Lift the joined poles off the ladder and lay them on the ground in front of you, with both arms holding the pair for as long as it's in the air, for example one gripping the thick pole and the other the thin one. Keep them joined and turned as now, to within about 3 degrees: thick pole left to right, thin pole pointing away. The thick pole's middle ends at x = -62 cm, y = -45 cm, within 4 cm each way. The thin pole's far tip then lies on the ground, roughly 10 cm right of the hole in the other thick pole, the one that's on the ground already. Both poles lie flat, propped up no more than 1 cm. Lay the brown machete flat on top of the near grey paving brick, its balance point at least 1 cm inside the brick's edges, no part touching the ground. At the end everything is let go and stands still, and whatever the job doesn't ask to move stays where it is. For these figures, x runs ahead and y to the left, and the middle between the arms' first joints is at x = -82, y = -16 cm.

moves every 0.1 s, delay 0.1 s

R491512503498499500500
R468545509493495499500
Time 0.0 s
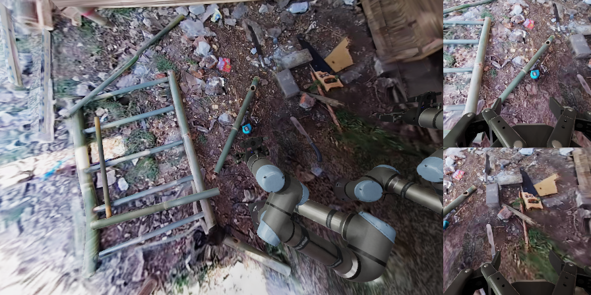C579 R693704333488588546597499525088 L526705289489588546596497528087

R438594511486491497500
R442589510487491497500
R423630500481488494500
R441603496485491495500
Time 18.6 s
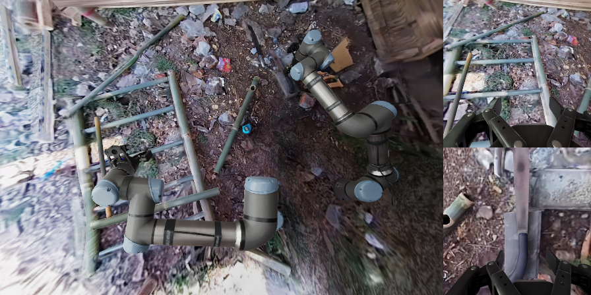C579 R614775431500600500592500540078 L400703284488583555597498524087

L417542455503500502500
L399558438504500503500
L424546451503500502500
L410563434503500503500
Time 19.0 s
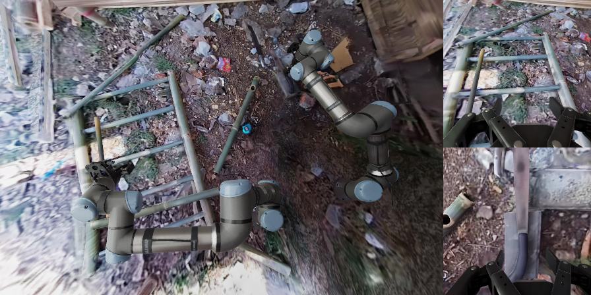C579 R614775431500600500592500540078 L377714272487581557597499524087

L403578419504500504500
L421566431503500503500
L419577420504499504500
L443558440503499503500
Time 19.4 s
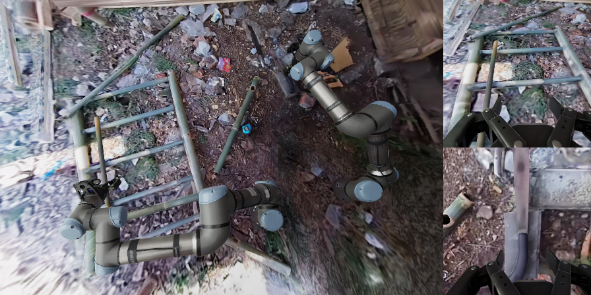C579 R614775431500600500592500540078 L356729255485579560597501524087

L441568430503499503500
L442576423504499504500
L442584416504499504500
L457568433503499503500
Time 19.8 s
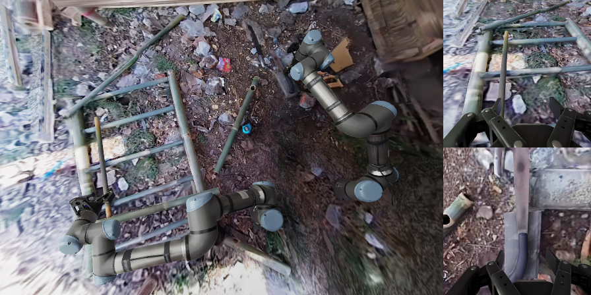C579 R614775431500600500592500540078 L339748236482576562597504525087

L463566436503499503500
L471559443502499503500
L476553449502499503500
L482542460
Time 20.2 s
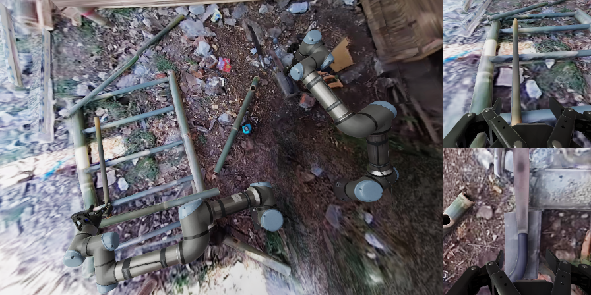C579 R614775431500600500592500540078 L331761223479575563597505525087

L488529473
L493518484
L497510491
L499505495
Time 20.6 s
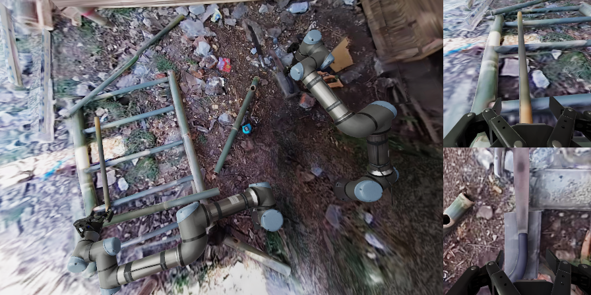C579 R614775431500600500592500540078 L328769215478574564596507526087

L499503497
L499502498
L500502499
hold
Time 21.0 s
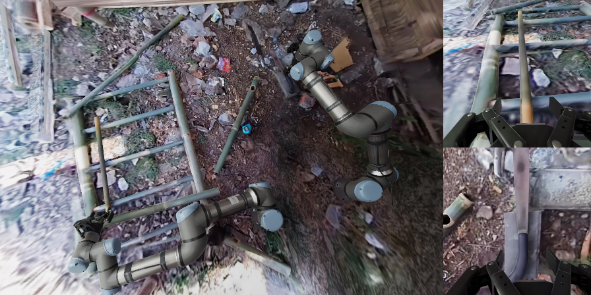C579 R614775431500600500592500540078 L328770214478574564596507526087

hold
hold
hold
hold
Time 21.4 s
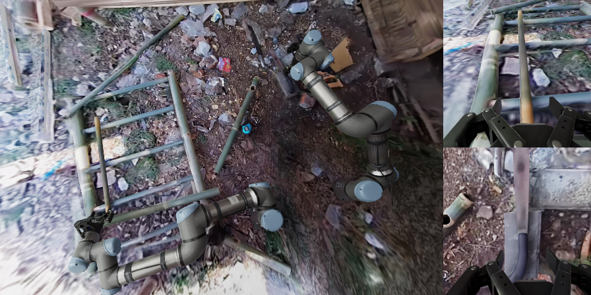C579 R614775431500600500592500540078 L328770214478574564596506526087

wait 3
R490501495500498500500
R460502479498492502500
R415503452496483504500
R364505415493473507500
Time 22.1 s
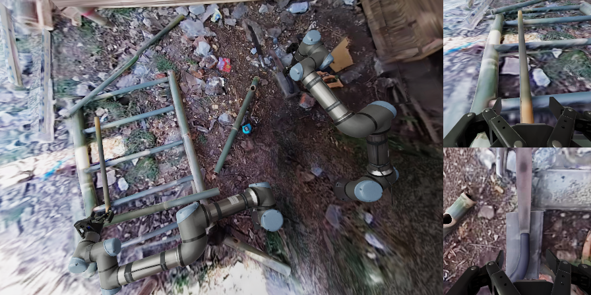C579 R611775430499600499591501542078 L328770214478574564596507526087

R379504423493476506500
R408503439495481505500
R385503411493475506500
R412503429494480505500
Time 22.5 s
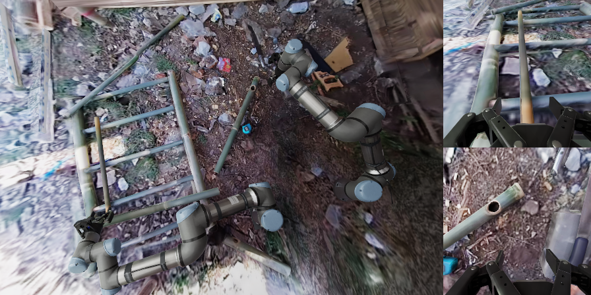C579 R584775413495600494581508558078 L328770214478574564596507526087

R369503379491469507500
R395502400492475506500
R420502421494481504500
R394501378491473506500
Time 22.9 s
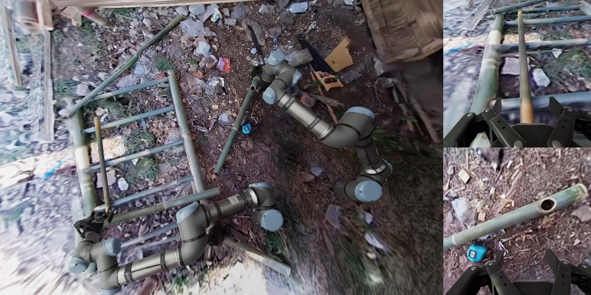C579 R558776390492599486567515573078 L328770214478574564596507526087

R418501401493478505500
R435501419495482504500
R410500369491473506500
R430500393493478504500
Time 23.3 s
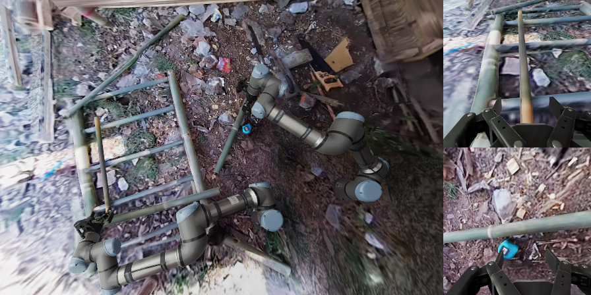C579 R537776367491597479552522582078 L328770214478574564596507526087

R444501412494482503500
R425499361491473505500
R442499388493479504500
R454499408494483503500
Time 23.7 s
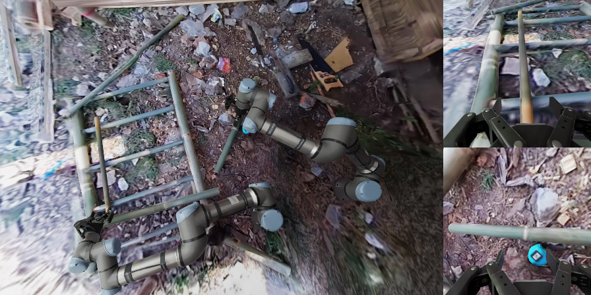C579 R521776341492596472535529589078 L328770214478574564596507526087

R442498360491475504500
R456498387493480503500
R446496333489470505500
R460497366491476504500
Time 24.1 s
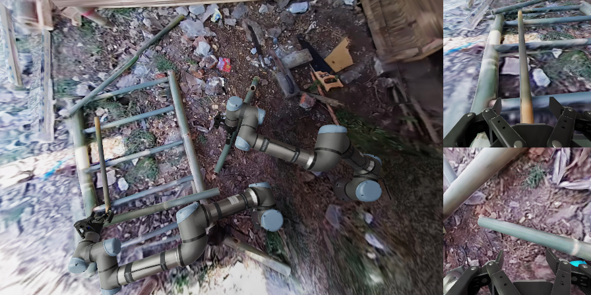C579 R508775313495593465518536592078 L328770214478574564596507526087

R472498399493482503500
R473496372491478503500
R475495352490475503500
R480496372492479503500
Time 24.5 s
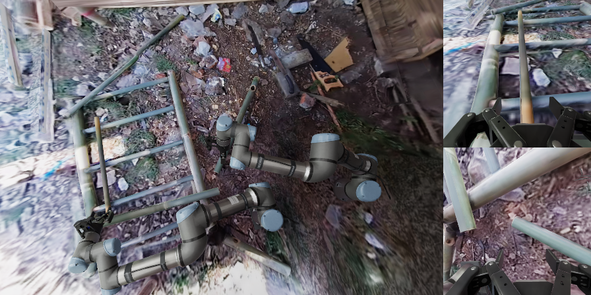C579 R499774282499591458499542591078 L328770214478574564596507526087

R485496371491479503500
R492497398493483502500
R496498428495488501500
R498499454497492501500
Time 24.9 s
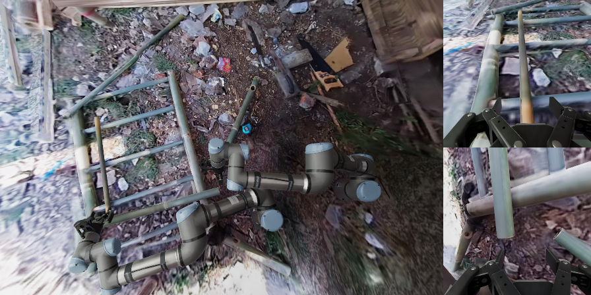C579 R495773252505587452482548586078 L328770214478574564596507526087

R499499475498496500500
R500500487
R500500494
R500501497
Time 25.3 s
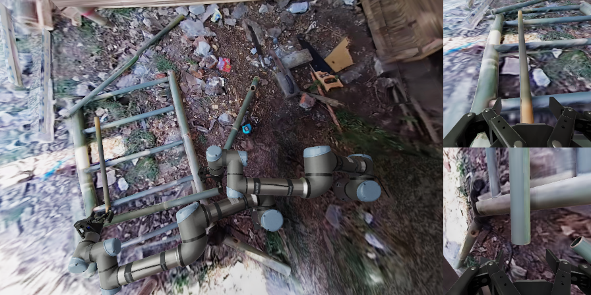C579 R494773244507586450478550584078 L328770214478574564596507526087

R500501498
hold
hold
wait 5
R497503497 L499505504500500499477
